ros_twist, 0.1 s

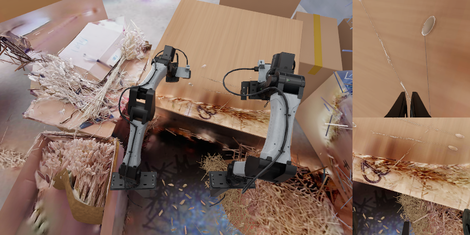R 276 -280 817, 50 -2 -86, -3 -100 0, 98. L 557 18 587, 41 -37 -83, -89 5 -46, 7. Camera -177 44 1455, 47 -1 -88, -1 -100 1

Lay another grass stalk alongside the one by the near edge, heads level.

right_twist: {linear: {x: 0.000, y: 0.000, z: 0.000}, angular: {x: 0.00, y: 0.00, z: 0.00}}
right_gripper: {position: 0.098}
left_twist: {linear: {x: 0.008, y: -0.022, z: -0.067}, angular: {x: 0.02, y: 0.02, z: 0.00}}
left_gripper: {position: 0.007}
